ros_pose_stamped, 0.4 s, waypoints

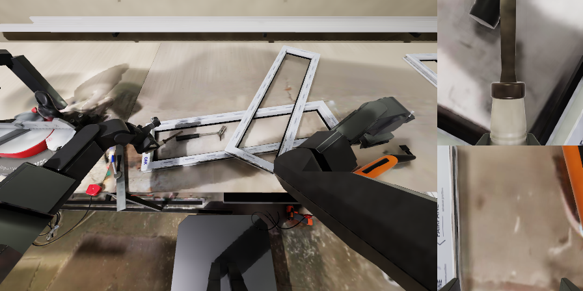R 505 -496 162, 6 -33 -94, -99 -16 0, 59. L 531 295 87, 24 -32 -92, -80 -61 1, 22. Base. Camera 217 27 626, 50 0 -87, 0 -100 0
right_pose: {position: {x: 0.5054, y: -0.4961, z: 0.1623}, orientation: {x: 0.750, y: -0.639, z: 0.131, w: 0.110}}
right_gripper: {position: 0.0590}
left_pose: {position: {x: 0.5313, y: 0.2953, z: 0.0870}, orientation: {x: 0.878, y: -0.434, z: 0.180, w: 0.093}}
left_gripper: {position: 0.0217}
base: {forward: 0.0000, left: 0.0000, turn_left: 0.000}

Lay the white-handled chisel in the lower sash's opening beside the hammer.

right_pose: {position: {x: 0.5054, y: -0.4959, z: 0.1620}, orientation: {x: 0.750, y: -0.639, z: 0.131, w: 0.110}}
right_gripper: {position: 0.0600}
left_pose: {position: {x: 0.5426, y: 0.2352, z: 0.0861}, orientation: {x: 0.831, y: -0.517, z: 0.172, w: 0.112}}
left_gripper: {position: 0.0000}
base: {forward: 0.0000, left: 0.0000, turn_left: -0.001}
